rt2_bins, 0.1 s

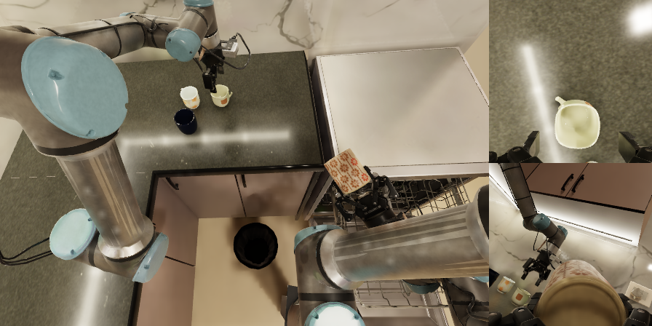R 364 -283 1027, 60 74 29, 58 -66 48, 80. L 618 206 967, 0 0 -100, -100 -9 0, 88. Camera 33 -155 1662, 40 21 -89, 33 -94 -7

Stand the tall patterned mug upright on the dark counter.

0 128 128 128 128 128 128 141 128 128 128 128 128 128 0
